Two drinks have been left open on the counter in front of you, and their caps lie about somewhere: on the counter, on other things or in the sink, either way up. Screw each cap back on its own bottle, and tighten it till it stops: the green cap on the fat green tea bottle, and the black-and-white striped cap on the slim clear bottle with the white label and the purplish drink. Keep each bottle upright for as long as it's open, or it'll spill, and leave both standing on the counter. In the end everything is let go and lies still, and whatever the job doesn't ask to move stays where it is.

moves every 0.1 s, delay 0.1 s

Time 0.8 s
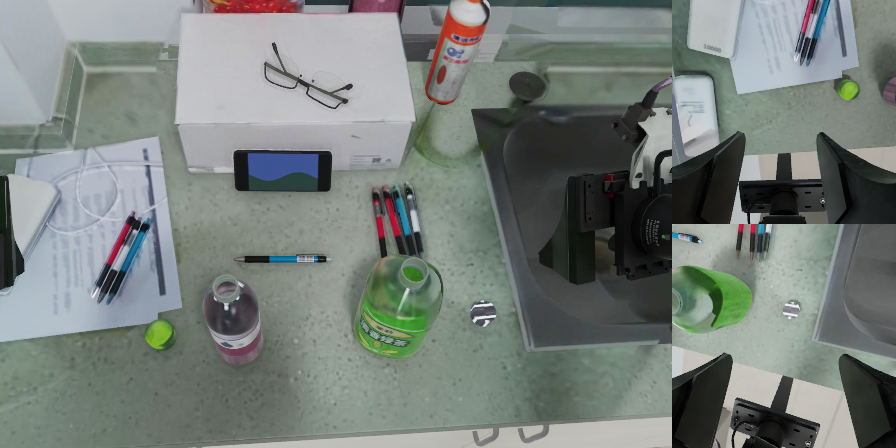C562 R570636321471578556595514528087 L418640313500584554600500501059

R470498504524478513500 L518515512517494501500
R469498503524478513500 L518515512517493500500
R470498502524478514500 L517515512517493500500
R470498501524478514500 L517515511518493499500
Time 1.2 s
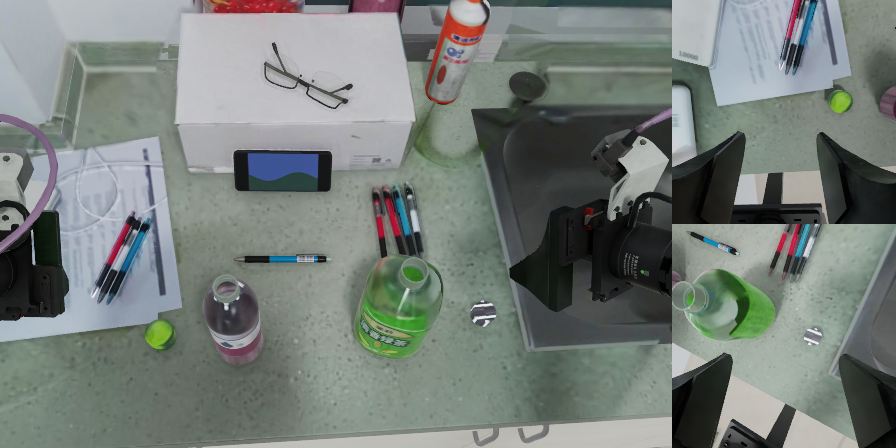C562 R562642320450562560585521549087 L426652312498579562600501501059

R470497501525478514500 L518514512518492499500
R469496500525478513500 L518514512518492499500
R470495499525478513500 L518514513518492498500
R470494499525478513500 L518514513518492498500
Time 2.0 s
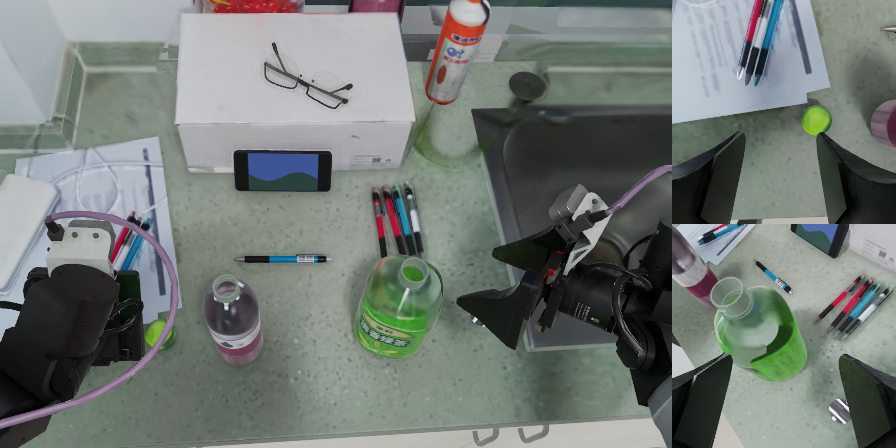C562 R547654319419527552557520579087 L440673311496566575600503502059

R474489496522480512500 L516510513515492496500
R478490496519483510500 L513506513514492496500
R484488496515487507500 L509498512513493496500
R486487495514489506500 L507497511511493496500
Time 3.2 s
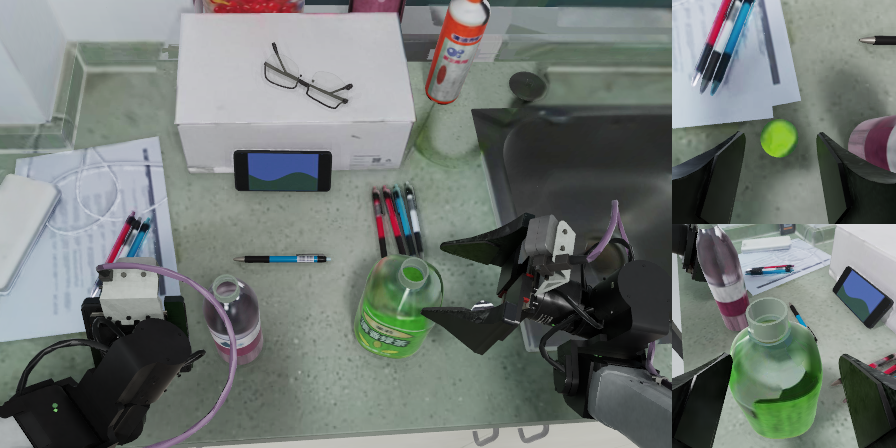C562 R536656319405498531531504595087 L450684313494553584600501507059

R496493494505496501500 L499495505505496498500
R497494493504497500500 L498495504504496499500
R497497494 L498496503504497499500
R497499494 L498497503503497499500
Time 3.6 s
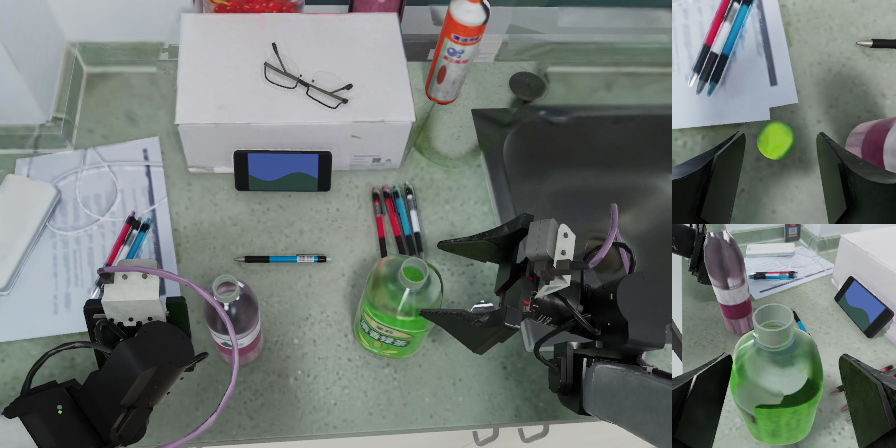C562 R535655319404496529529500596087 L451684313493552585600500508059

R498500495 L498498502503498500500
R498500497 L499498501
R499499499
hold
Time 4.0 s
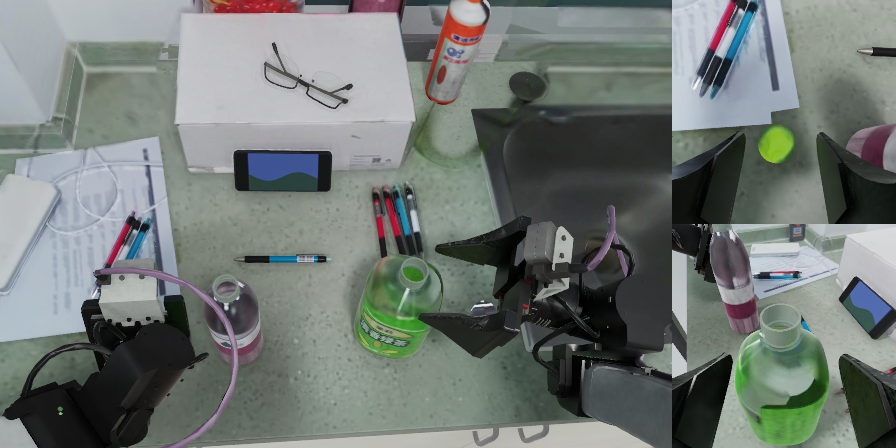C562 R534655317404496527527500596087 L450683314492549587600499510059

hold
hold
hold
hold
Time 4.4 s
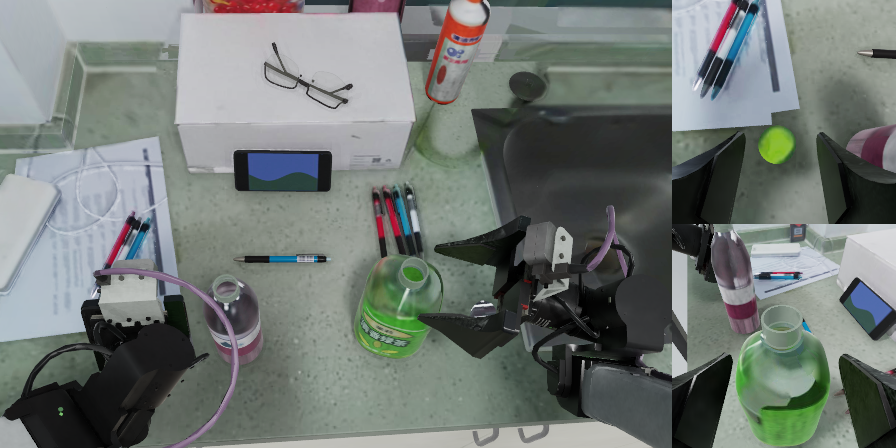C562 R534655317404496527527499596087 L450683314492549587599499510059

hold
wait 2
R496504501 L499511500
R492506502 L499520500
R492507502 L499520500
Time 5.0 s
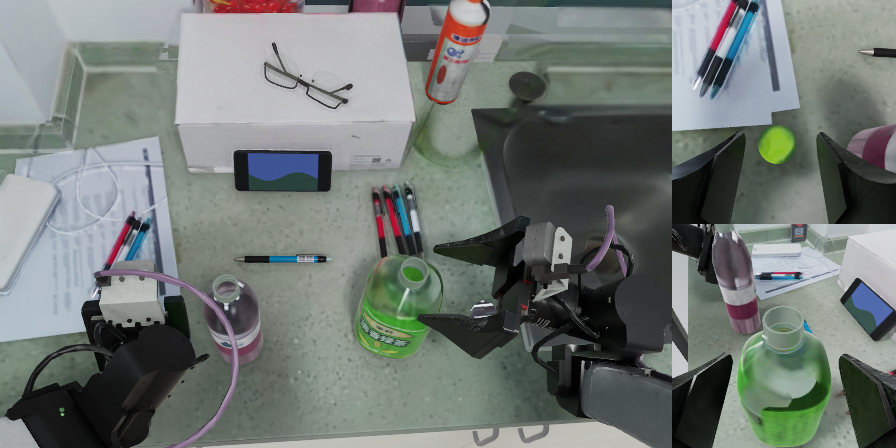C562 R533655317403496526526499597087 L450685313491549586599500510059

R493508506 L501514502
R495509508499504500500 L504507505503500496500
R495511508498504500500 L505507505502500496500
R497511509498504500500 L504506504502500497500
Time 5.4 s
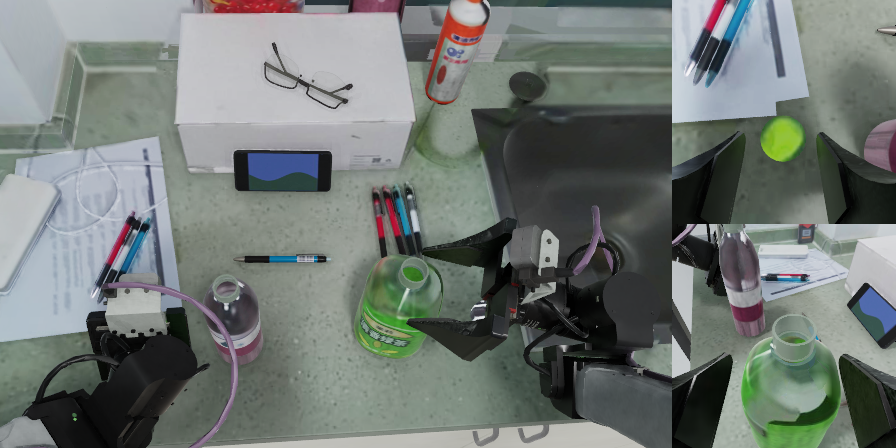C562 R530655316403496523523498597087 L449691312490551586599502510059

R497511509497504501500 L504504504502500497500
R497511509498504501500 L504505503502500497500
R497510508499504500500 L503506503
R497507508500504500500 L503506503
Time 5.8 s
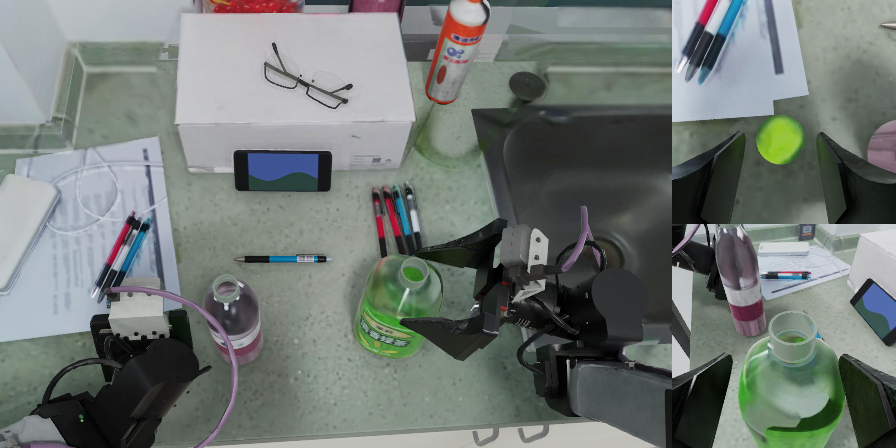C562 R529658317403496523523501597087 L449694313491550586599501510059

R497506508501504500500 L502505503
R499506507500504500500 L503502503
R500506507500504500500 L502499503
R501506507500504500500 L502498503
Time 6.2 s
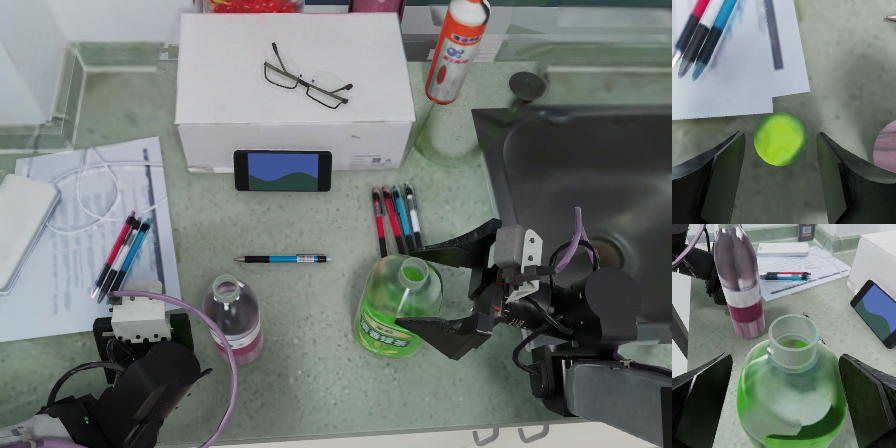C562 R528658317403496524524500597087 L449696313491550586599501510059

R501506506499504500500 L502498502
R501506506499503500500 L502499502
R501506506499503500500
R501506505
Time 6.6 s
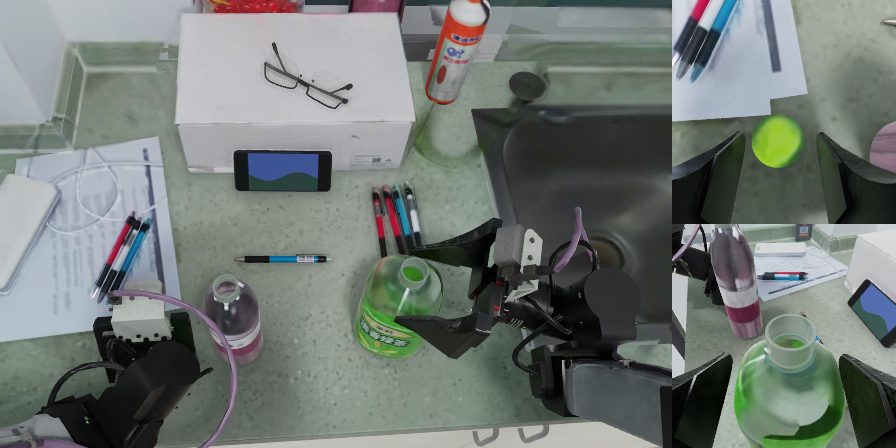C562 R528658318403496525525500597087 L450696313491549587599500510059

R501503503
hold
hold
hold
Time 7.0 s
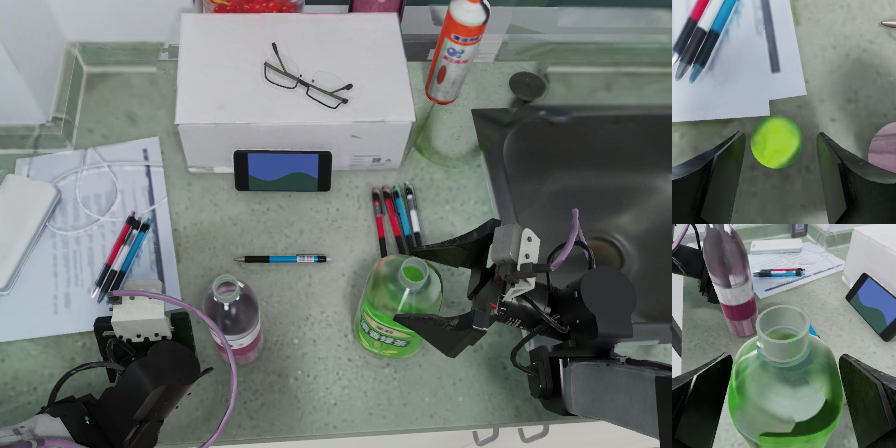C562 R528660319404497527527501596087 L450696313491549587599499510059

hold
hold
hold
hold
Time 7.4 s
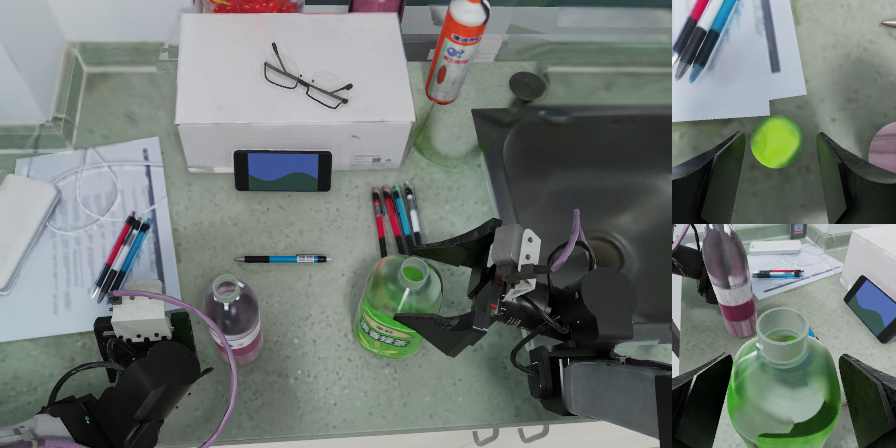C562 R528659319404496527527500596087 L450696313491549587599499510059

L501499500500501500460
L501499500500501500460
L501499500500501500460
L501499500500501500464
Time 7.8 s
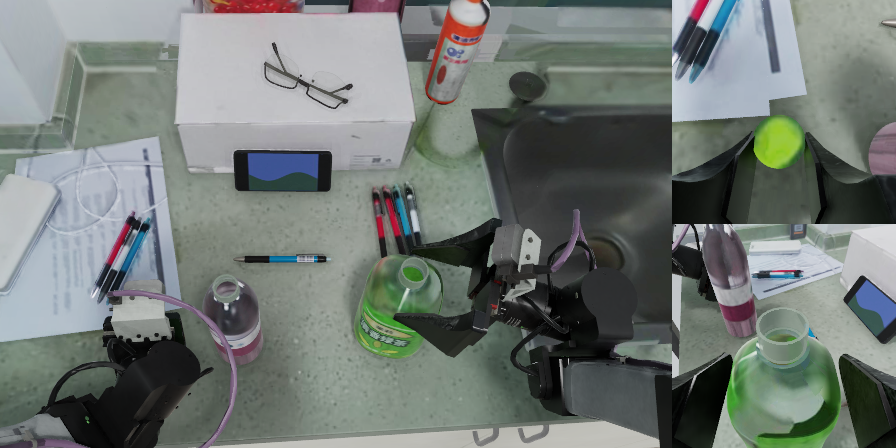C562 R528659319404496527527500596087 L450696313491549587599499510037

L501499500500501500464
L501499500500501500464
L503480493
L505460485499502500490
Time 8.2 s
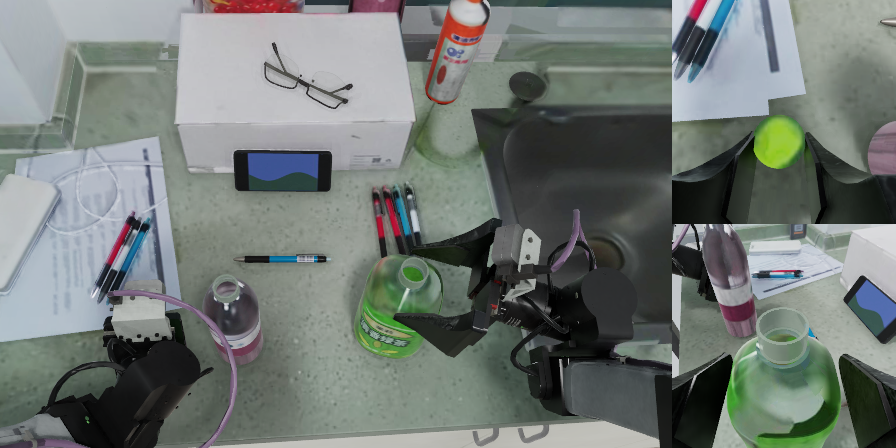C562 R528659319404496527527500596087 L450696313492549587600499510037

L511450472499503500490
L512454460497504503490
L505476453493503509490
L498489455492501513490
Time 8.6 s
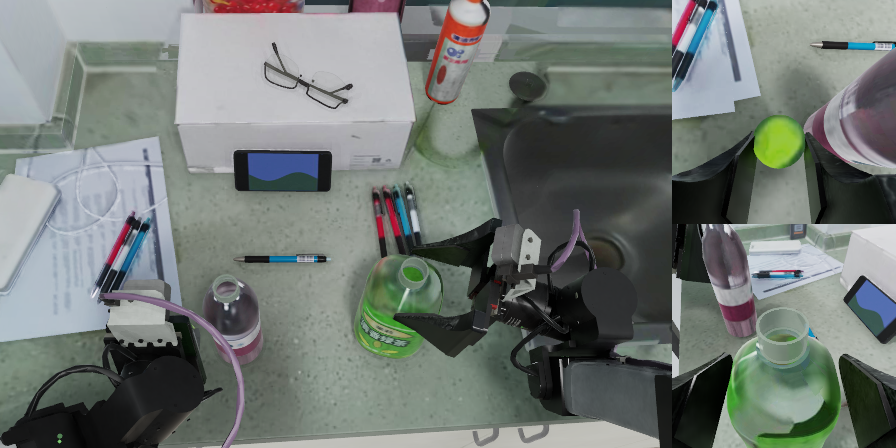C562 R528659319404496527527500596087 L461678306506546589599489499037

L496489461495499512490
L501484468498499510490
L506481474499500509490
L508481479500500509490
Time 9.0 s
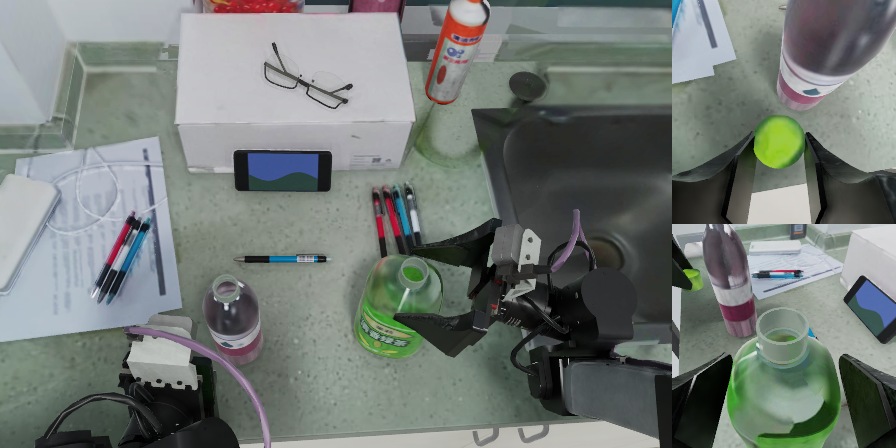C562 R528659319404496527527500596087 L468673293511552585599492492037

L513480487501501509490
L516479493502502509490
L520479497503503508490
L523477503504504507490
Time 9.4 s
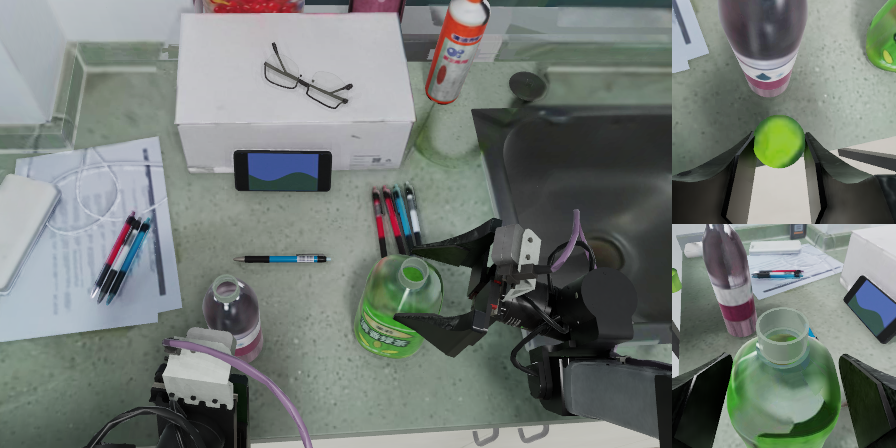C562 R528659319404496527527500596087 L478667288515554583599493487037

L524478507504505508490
L526478511504506509490
L516485508504505509490
L518485511503506507490
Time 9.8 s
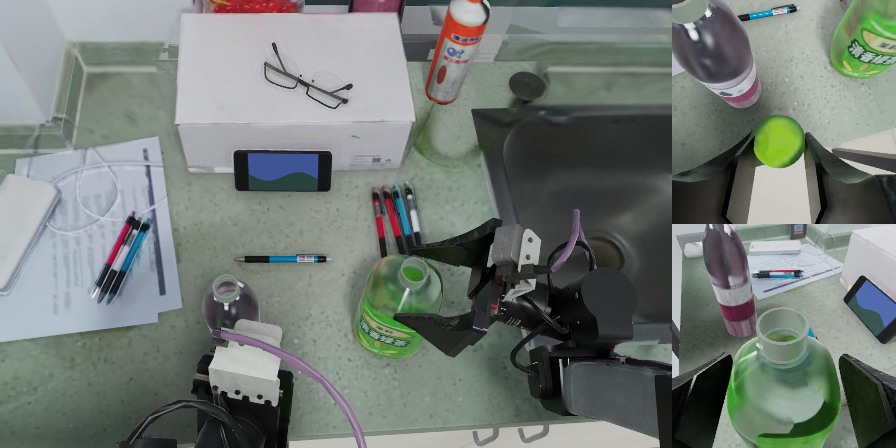C562 R528659319404496527527500596087 L489660289519552583598495481037

L521484516503507506490
L531480520503508504490
L525484515502506503490
L526484515502507503490
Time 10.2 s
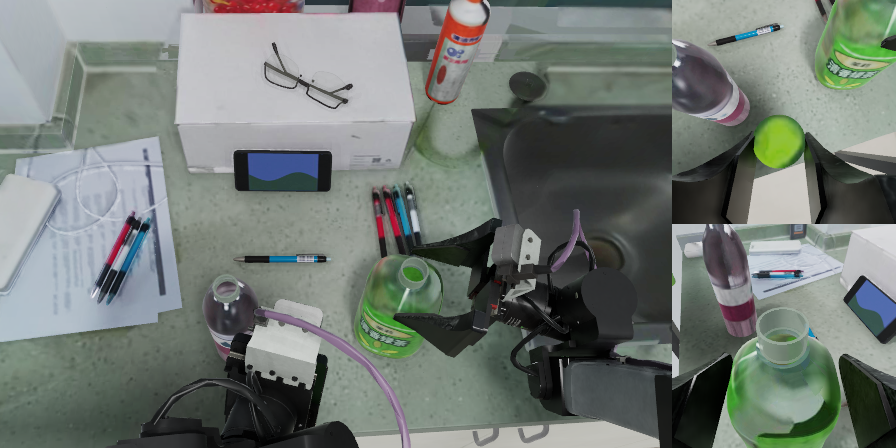C562 R528659319404496527527500596087 L496655293522551583597498476037

L528483517502508503490
L534480522502509503490
L526484517502508502490
L527485516502508502490
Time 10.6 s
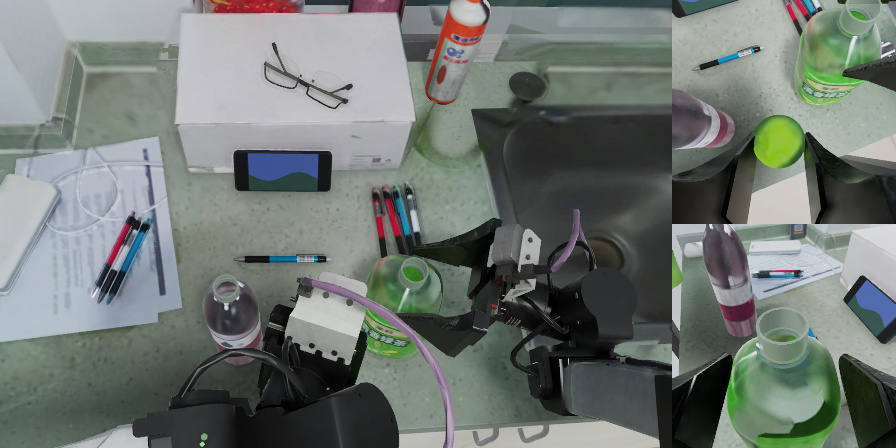C562 R528659319404496527527500596087 L505650298527550582595498470037

L530484516501509502490
L535481520501509502490
L528485516501508501490
L523489513501507502490
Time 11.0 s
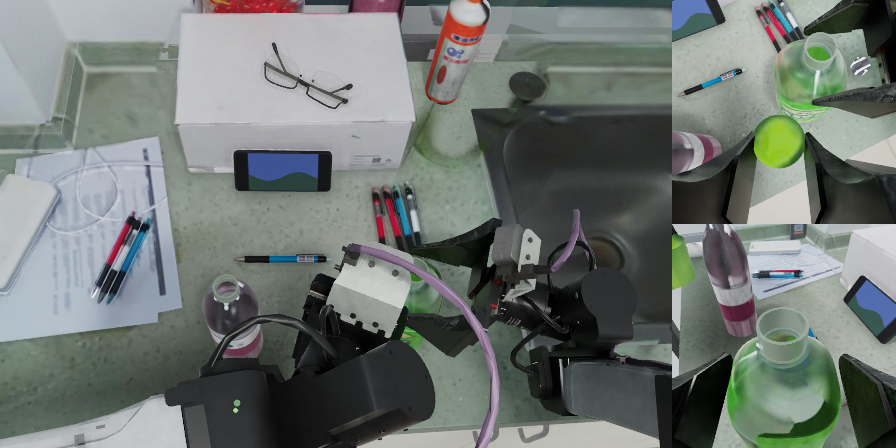C562 R528659319404496527527500596087 L512646303532550581593498464037

L520492510501506502490
L521492510500506502490
L518493510500505502490
L515494509500504502490
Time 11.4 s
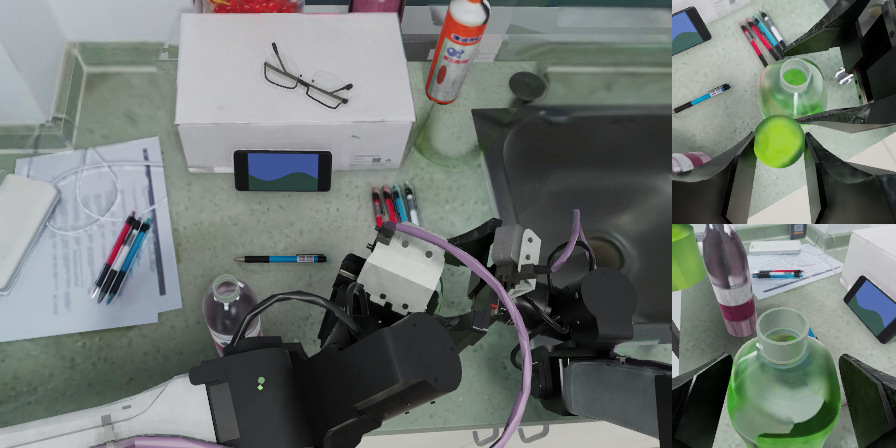C562 R528659319404496527527500596087 L520642306537549579591498459037

L511496507500503502490
L509499506500503503490
L508500505500503503490
L508500506500503503490
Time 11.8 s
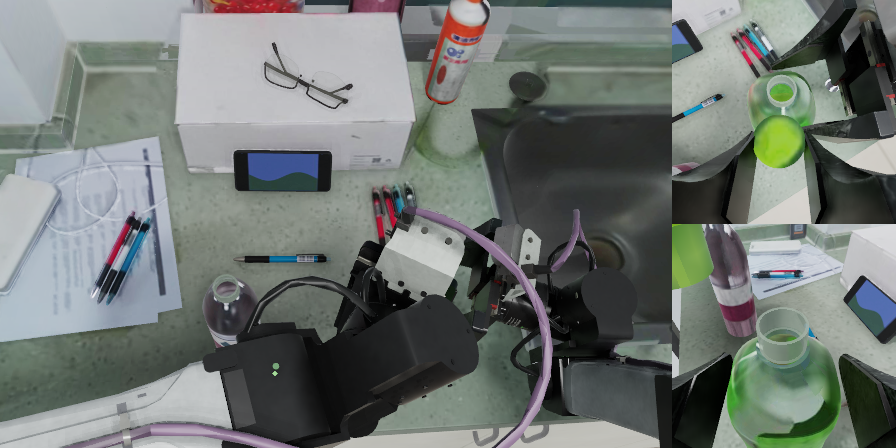C562 R528659319404496527527500596087 L523640308540548578590497456037

L508499506500503503490
L505500505500502503490
L503501504500501503490
L501503503500501504490
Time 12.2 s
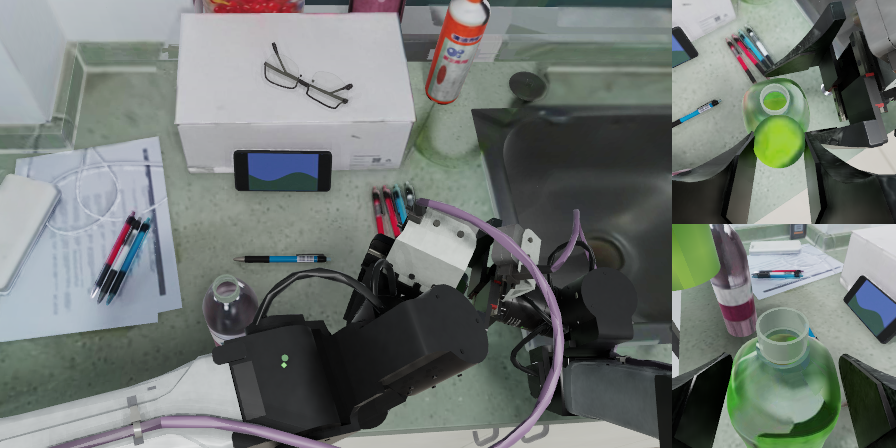C562 R528659319404496527527500596087 L526638309541548577589497455037

L501504503500501504490
L500504503500501504490
L500504502499501504490
L499504502499500503490
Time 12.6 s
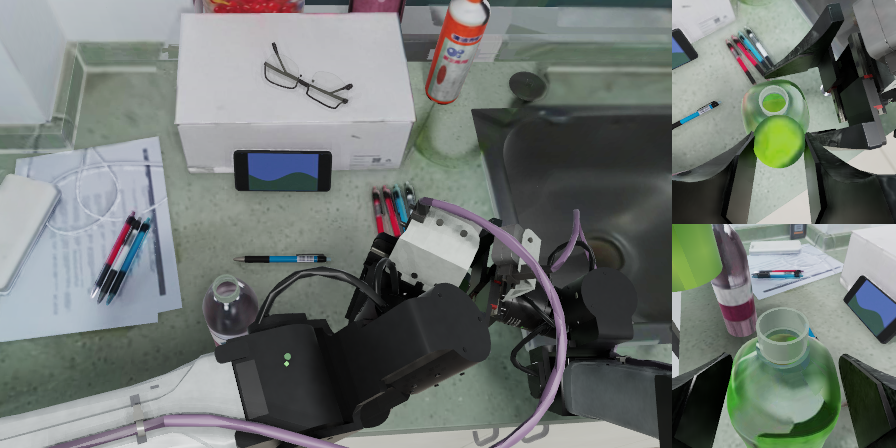C562 R528659319404496527527500596087 L526638309541548577589497454037

L498504500
L497504499
L498502499
L499502500
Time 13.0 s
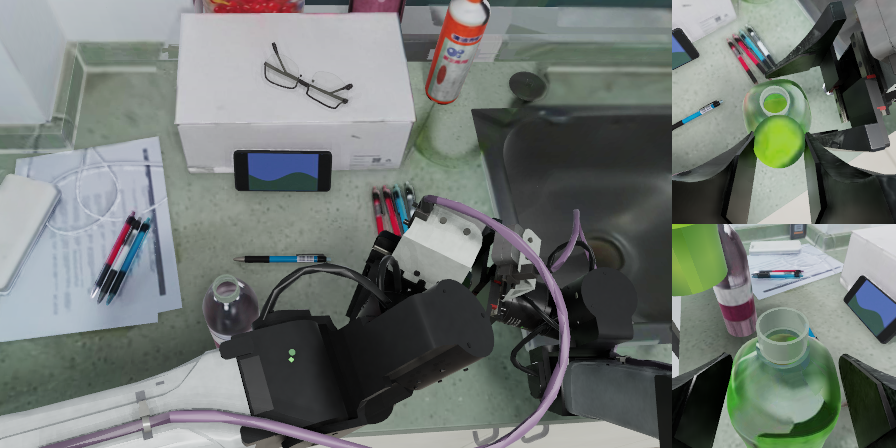C562 R528659319404496527527500596087 L526639309541549577589499454037

hold
hold
hold
hold
R500503498498500500479 L503500507
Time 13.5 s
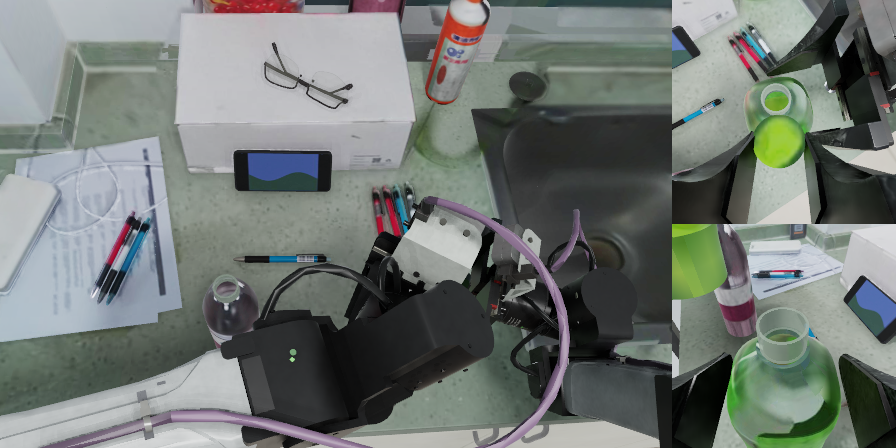C562 R528659319404496527527500596087 L526639309540550577589499454037

R500507497495500500479 L505501514
R500507497496500500486 L505501513
R500509496494499500486 L506501513
R500512495492499500487 L507500510
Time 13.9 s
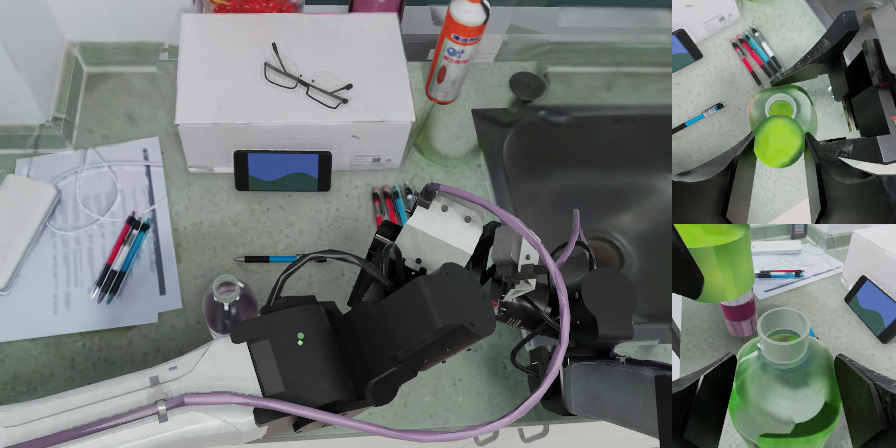C562 R528659319404496527527500596080 L526641313539551577589500455037

R500513494491499500490 L509498511
R500513494491499500490 L507498508
R500515494490499499490 L507497507
R499516493489499499490 L507497507501501498490
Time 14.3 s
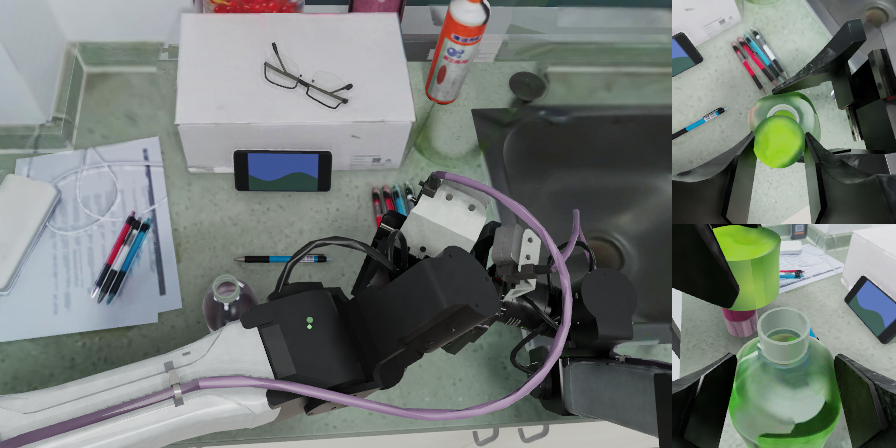C562 R528659319404496527527500596080 L527641316538551577589501455037

R499517493489499499490 L508496509502501497490
R500518492488499499490 L508497510502501497490
R500519492487499499490 L508497510502501497490
R500519492487499499490 L509495507502501496490
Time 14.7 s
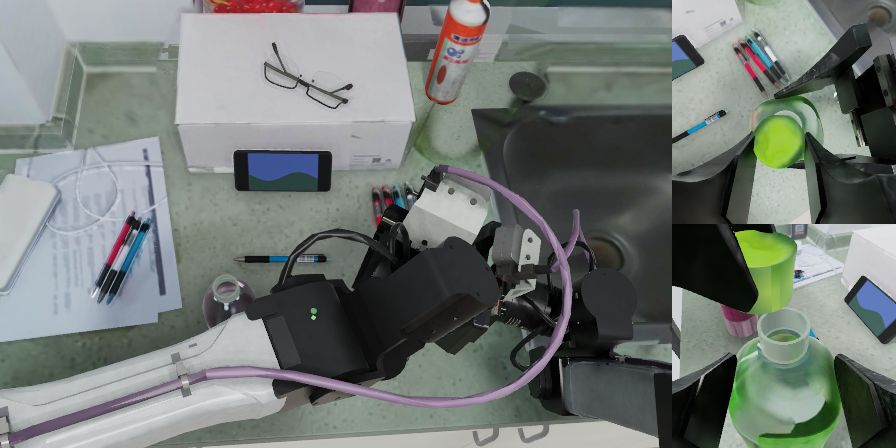C562 R528659319404496527527500596079 L527642318538552577589502455037

R500519492487499499490 L509493505502501496490
R500519492487499499490 L509492503502501495490
R500519492487499499490 L508491503502501495490
R500519492487499499490 L508493503502501496490
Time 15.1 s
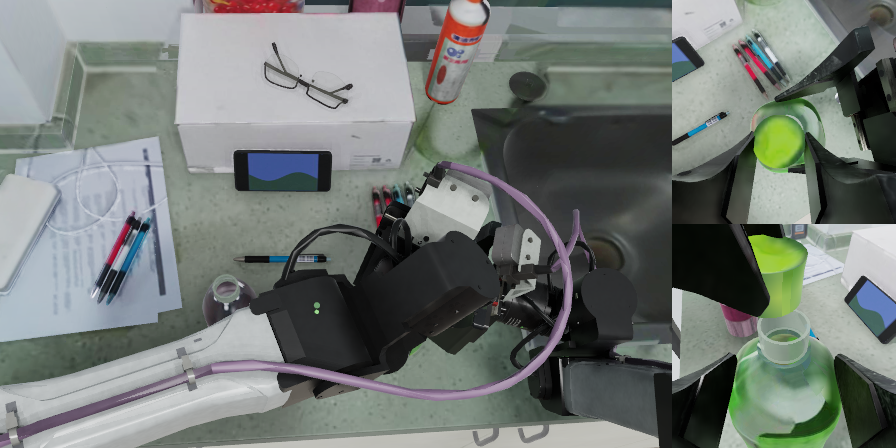C562 R528659319404496527527500596079 L528643319538552576589502454037

R500519492487499499490 L507493503502500496490
R500519492487499499490 L507493503502500496490
R500519492487499499490 L505495502501500497490
R500519492487499499490 L503497501
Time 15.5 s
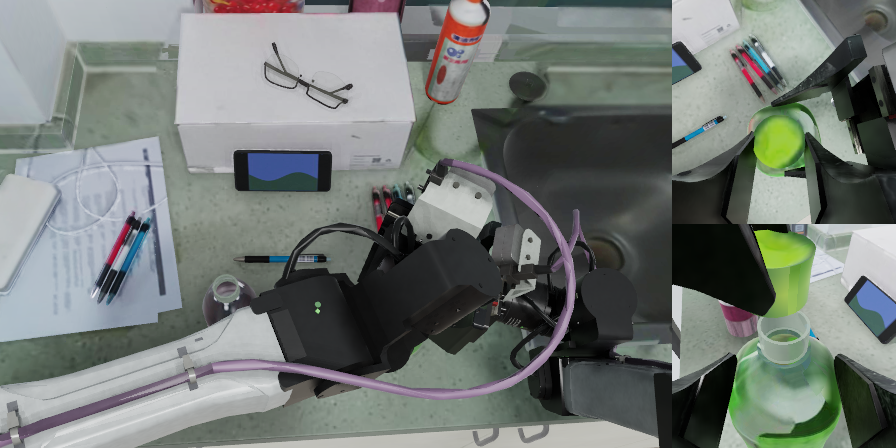C562 R528659319404496527527500596079 L529642319539551577589501454037

R500519492487499499490 L501499500
R500519492487499499490 L500500500
R500519492487499499490
R500519492487499499490
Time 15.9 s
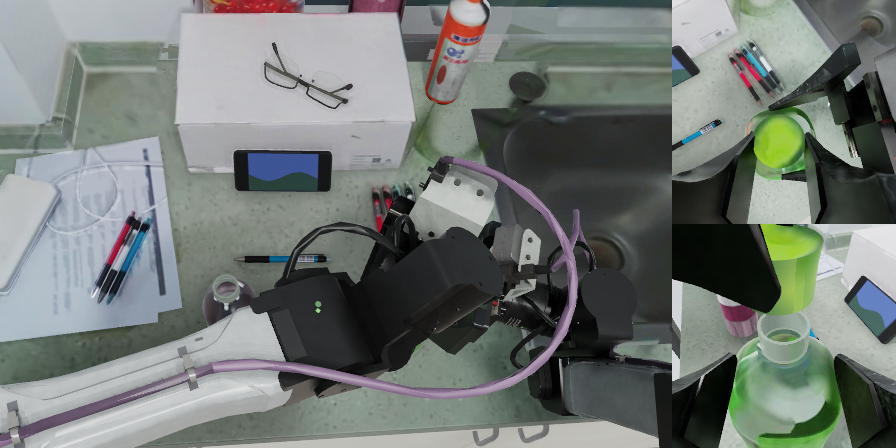C562 R528659319404496527527500596079 L530641320540550577589499454037

R500519492487499499490 L499504499
R500519492487499499490 L500507500
R500519492487499499490 L499508500
R500519492487499499490 L499511499
R500519492487499499490 L498515499
R500519492487499499490 L497517499
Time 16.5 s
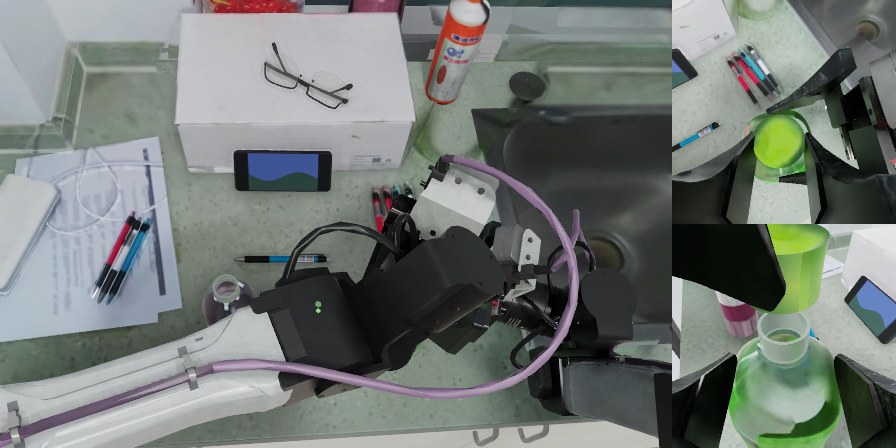C562 R528659319404496527527500596079 L531640320541548577589498454037

R500519492487499499490 L497519498
R500519492487499499490 L497519498
R500519492487499499490 L496518498
R500519492487499499490 L497517498
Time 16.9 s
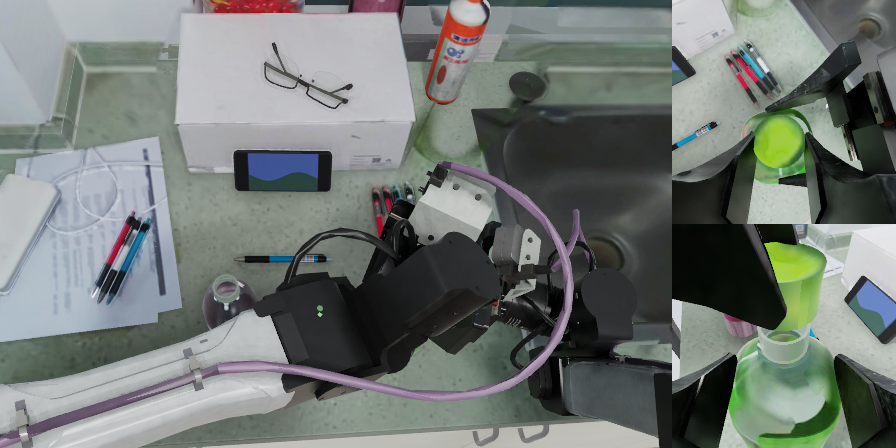C562 R528659319404496527527500596079 L531643320541549577589498454037

R500519492487499499490 L497517498
R500519492487499499490 L497516499
R500519492487499499490 L496518498
R500519492487499499490 L497518498
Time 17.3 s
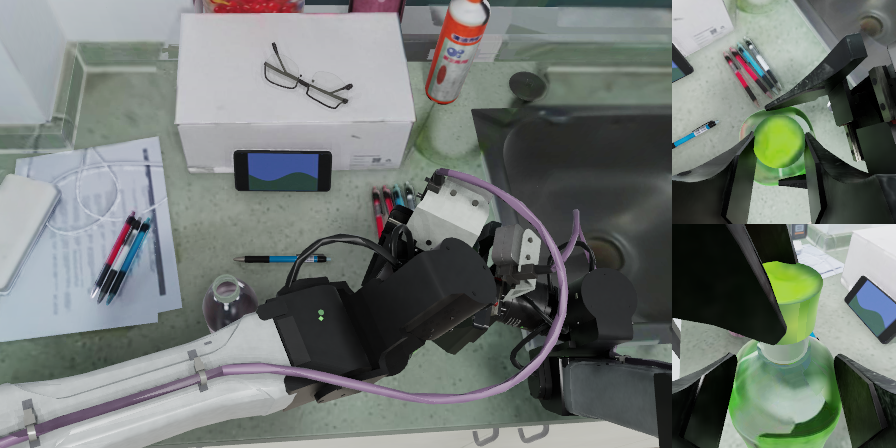C562 R528659319404496527527500596079 L531645320541549577589499454037

R500519492487499499490 L496518498
R500519492487499499490 L495521497499500503490
R500519492487499499490 L494525496498500504490
R500519492487499499490 L492526495497500506490
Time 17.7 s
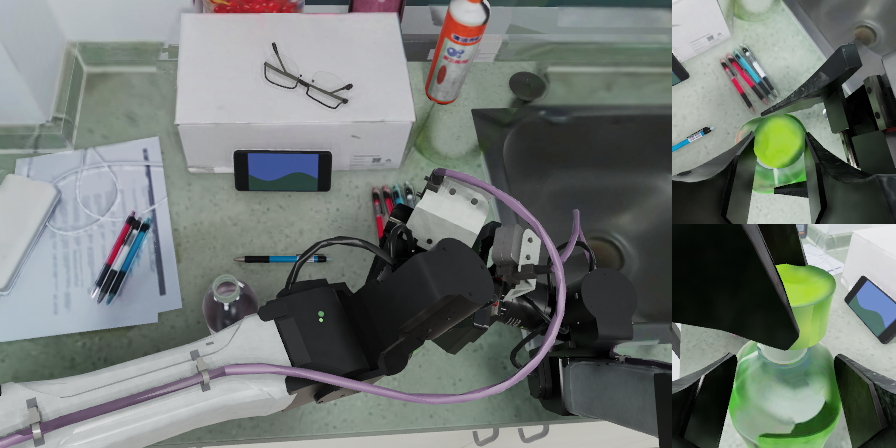C562 R528659319404496527527500596079 L532645321543545578589495454037

R500519492487499499490 L490530494496500507490
R500519492487499499490 L488534493496500508490
R500519492487499499490 L488534493496500509490
R500519492487499499490 L486535492495500510490
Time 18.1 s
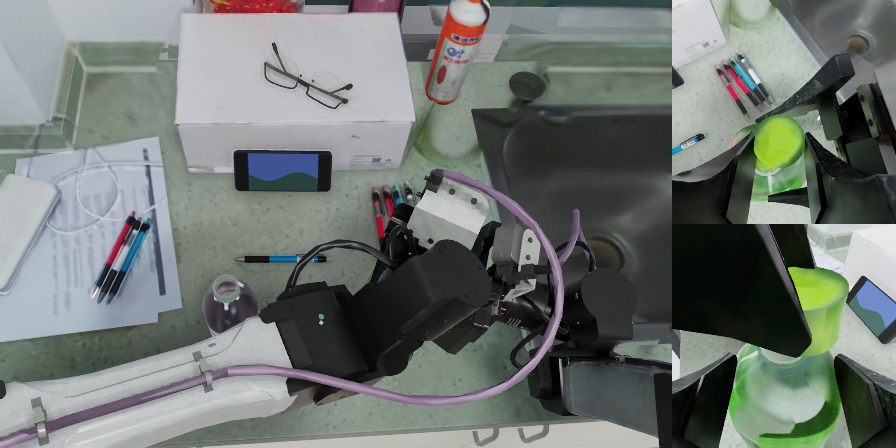C562 R528659319404496527527500596079 L534644322545542579588493454037

R500519492487499499490 L484535491494500512490
R500519492487499499490 L484535491494500512490
R500519492487499499490 L484536491494500512490
R500519492487499499490 L484536491494500512490
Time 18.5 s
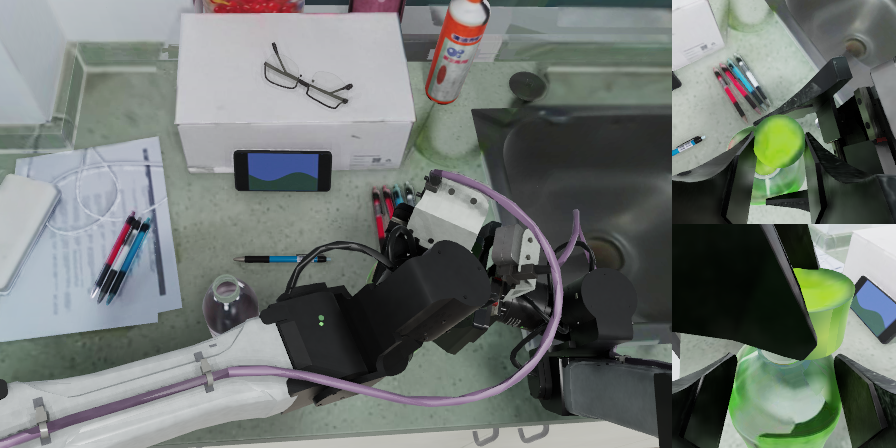C562 R528659319404496527527500596079 L534644322545541579588492454037

R500519492487499499490 L500500500500500500490
R500519492487499499490
R500519492487499499490
R500519492487499499490
R500519492487499499490 L497494496497500506490
R500519492487499499490 L495487492494501511490
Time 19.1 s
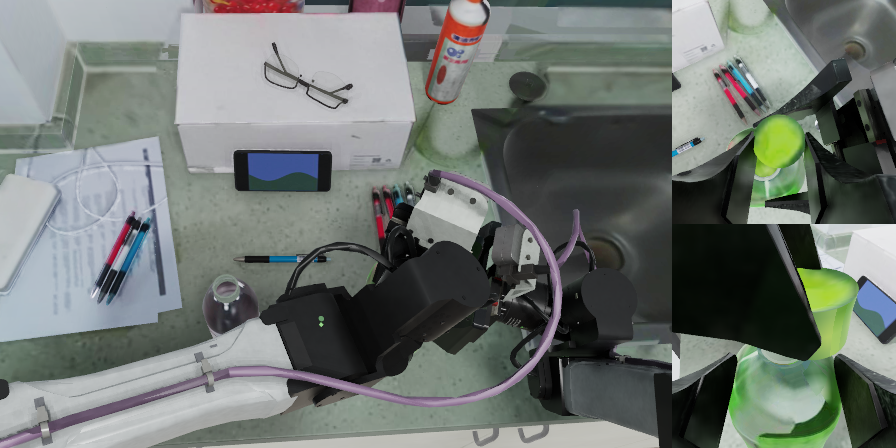C562 R528659319404496527527500596079 L534644322545540580589492454037

R500519492487499499490 L489485484494501511490
R500519492487499499490 L484489476495500509490
R500519492487499499490 L480499474496500508490
R500519492487499499490 L480495473497500505490
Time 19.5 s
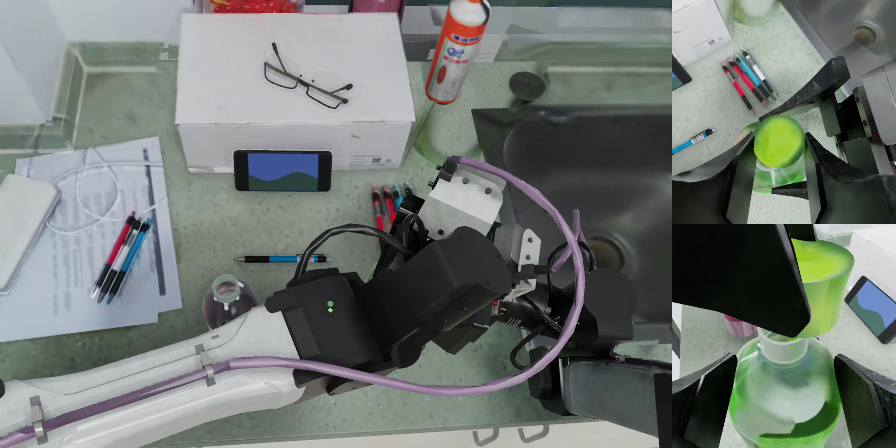C562 R528659319404496527527500596079 L533641321542547578589497454037

R500519492487499499490 L481488477
R500519492487499499490 L480483481
R500519492487499499490 L482481484501497497490
R500519492487499499490 L483482485502497497490
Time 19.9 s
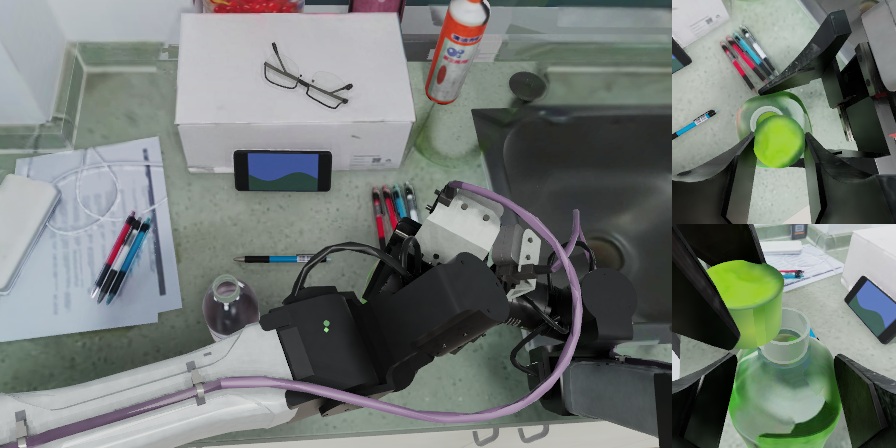C562 R528659319404496527527500596079 L530644315541552575587501452037

R500519492487499499490 L484482486502496497490
R500519492487499499490 L484481487502496497490
R500519492487499499490 L485481488502496497490
R500519492487499499490 L485482490502496497490
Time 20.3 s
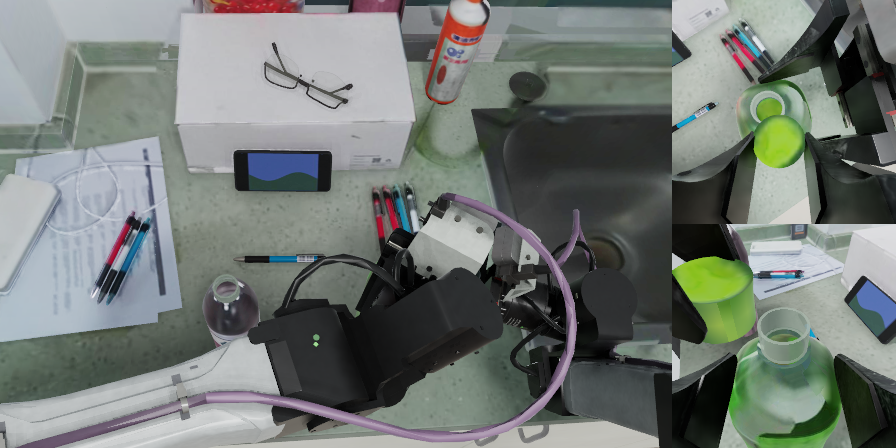C562 R528659319404496527527500596079 L529644312541553574587501451037

R500519492487499499490 L486482493503496497490
R500519492487499499490 L487482495503496497490
R500519492487499499490 L488482495503497497490
R500519492487499499490 L489481496503497497490
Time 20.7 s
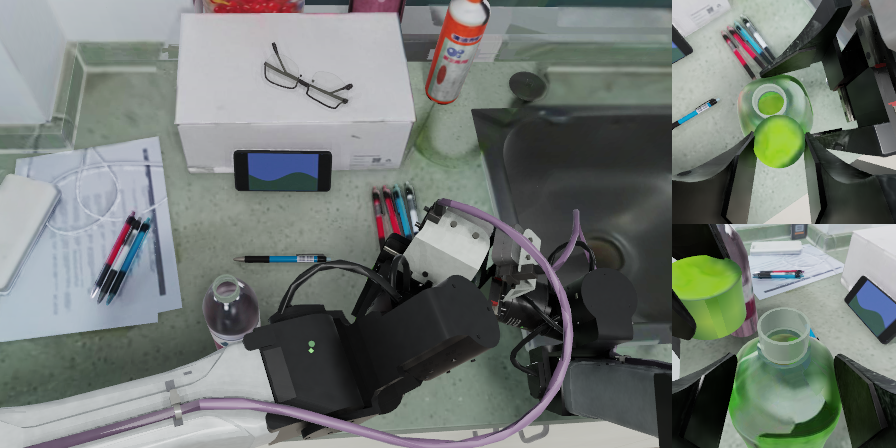C562 R528659319404496527527500596079 L528645311540553575588502452037

R500519492487499499490 L490481496503497496490
R500519492487499499490 L492482497502497496490
R500519492487499499490 L494488498501498498490
R500519492487499499490 L497498499
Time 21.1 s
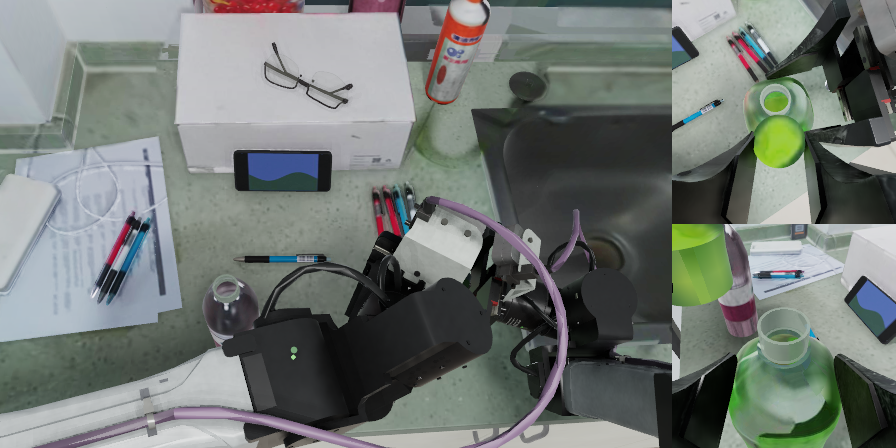C562 R528659319404496527527500596079 L526640310541550576588500453037

R500519492487499499490 L499503500
R500519492487499499490 L501504500
R500519492487499499490 L501503500
R500519492487499499490 L502502500
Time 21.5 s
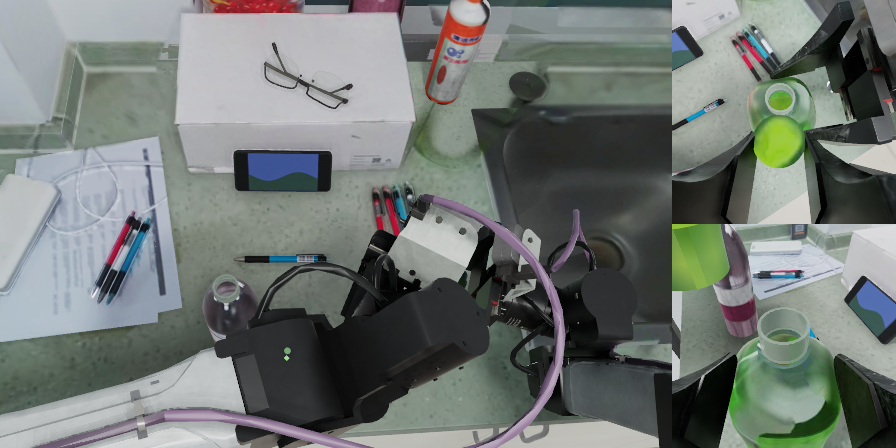C562 R528659319404496527527500596079 L525639310540550577589500454037

R500519492487499499490 L502502500
R500519492487499499490 L502502500
R500519492487499499490 L502501500
R500519492487499499490 L502501500
R500519492487499499490 L502501500
R500519492487499499490 L502501500
R500519492487499499490 L502501500
R500519492487499499490 L502501500
R500519492487499499490 L502501500
R500519492487499499490 L502501500
R500519492487499499490 L502501500
R500519492487499499490 L502501500
R500519492487499499490 L502501500
R500519492487499499490 L502501500
R500519492487499499490
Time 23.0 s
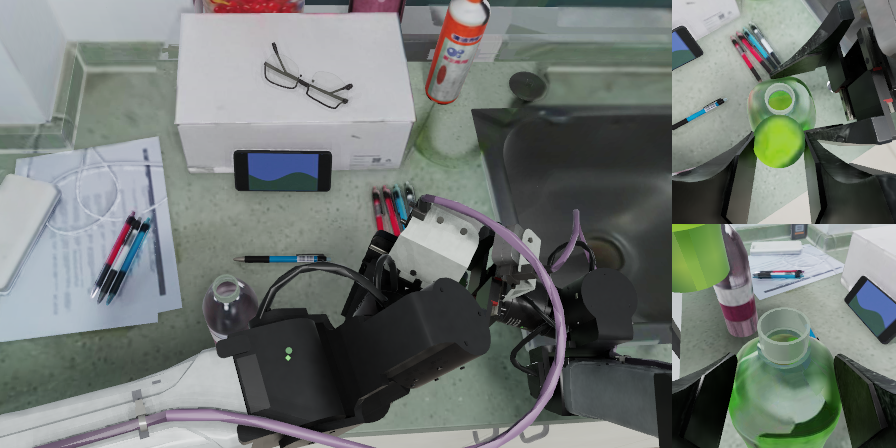C562 R528659319404496527527500596079 L525639310540550577589500454037

R500519492487499499490
R500519492487499499490
R500519492487499499490
R500519492487499499490 L503501507
R500519492487499499490 L506502513
R500519492487499499490 L505502512
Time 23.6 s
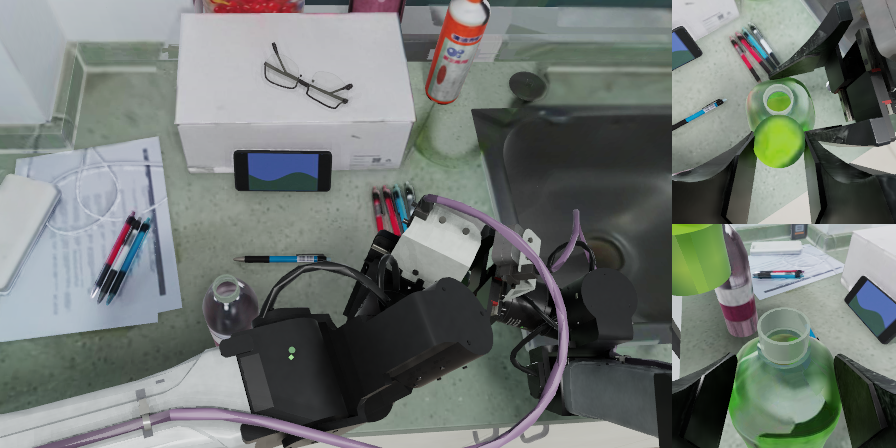C562 R528659319404496527527500596079 L526639310540550577589500454037

R500519492487499499490 L504503514
R500519492487499499490 L503501517
R500519492487499499490 L504499518
R500519492487499499490 L503499514
